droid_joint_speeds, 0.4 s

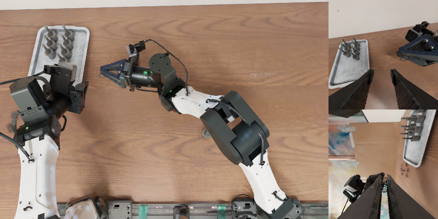R joints 40 133 82 51 -40 91, 396 218 178, 18 98 1, 0 1 -100, 15. L joints 19 71 45 -15 29 22, 353 289 190, 79 -24 -57, -29 -96 0, 33. Camera 24 24 895, 33 3 -94, -1 -100 -3

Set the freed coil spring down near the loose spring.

[0.05, 0.11, 0.21, -0.10, 0.05, 0.00, 0.91, -0.23, 0.06, 0.04, 0.01, -0.17, -0.11, 0.68]
